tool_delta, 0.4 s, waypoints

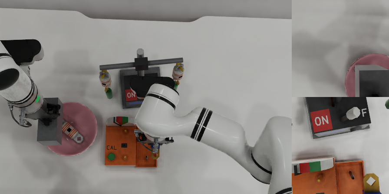R 24 967 192, 0 100 0, 100 0 -1, 23. L -235 864 229, 0 100 0, 100 0 3, 9. Camera 1057, 0 95 31, 100 0 0

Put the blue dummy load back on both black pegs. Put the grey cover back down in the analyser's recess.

R500485511500500500477 L481527518500500502491
